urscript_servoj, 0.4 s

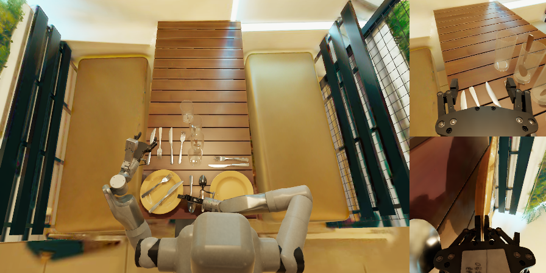R joints 57 29 -115 -113 -37 22 -4, 228 170 43, 22 92 -34, 8 33 94, 3. L joints 3 14 -30 -125 -4 48 -47, 466 329 234, 94 -25 -25, -26 -96 -2, 70. Camera 68 54 1231, 39 0 -92, 4 -100 1
servoj([0.9995, 0.5076, -2.0102, -1.9789, -0.6447, 0.3836, -0.0648]) # right
rq_move(243) # right
servoj([0.0601, 0.2485, -0.5235, -2.1864, -0.0637, 0.8410, -0.8151]) # left
rq_move(0) # left

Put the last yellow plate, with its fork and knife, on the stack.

servoj([0.9817, 0.5372, -2.0010, -1.9918, -0.6673, 0.3696, -0.1541]) # right
rq_move(255) # right
